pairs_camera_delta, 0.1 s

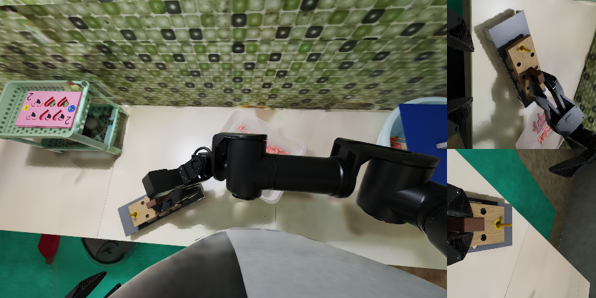R -211 166 512, -71 52 47, -45 -86 26, 18. L -281 326 417, 46 -46 76, 87 9 -48, 60. Camera 607, -6 -26 -96

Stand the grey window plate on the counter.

R: position x=+0 y=+2 z=+3 rotation rx=-0.1 ry=-0.1 rz=+0.0 grip=-18 | L: rotation rx=+0.1 ry=+0.1 rz=+0.1 grip=+1
